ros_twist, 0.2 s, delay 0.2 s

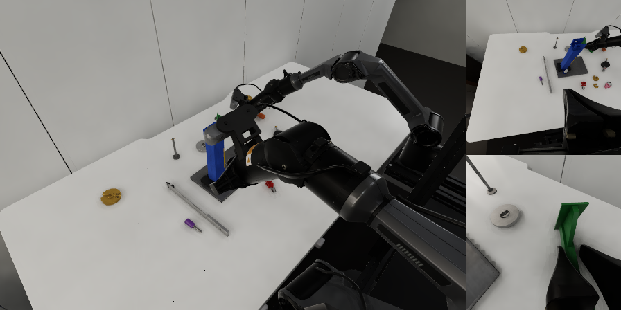R 577 -103 16, 56 44 -70, 62 -79 0, 29. L 222 257 292, 65 -9 -76, -11 -99 3, 0. Camera -30 517 686, 50 -52 -69, -72 -69 0

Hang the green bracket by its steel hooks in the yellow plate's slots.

right_twist: {linear: {x: 0.001, y: -0.002, z: -0.001}, angular: {x: 0.00, y: 0.00, z: 0.00}}
right_gripper: {position: 0.019}
left_twist: {linear: {x: 0.000, y: 0.000, z: 0.000}, angular: {x: 0.00, y: 0.00, z: 0.00}}
left_gripper: {position: 0.000}
